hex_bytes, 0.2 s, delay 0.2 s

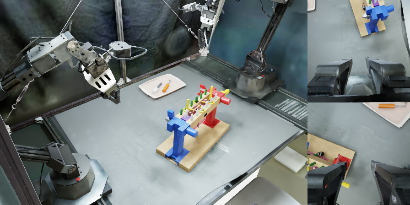R 194 443 975, -23 97 -3, 34 11 93, 36. L -116 451 621, 38 89 25, 54 1 -84, 23. Camera 755, 0 60 80, 100 0 0

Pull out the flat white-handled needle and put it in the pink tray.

7BE80F7C583A8137826E9800800800800800800A21
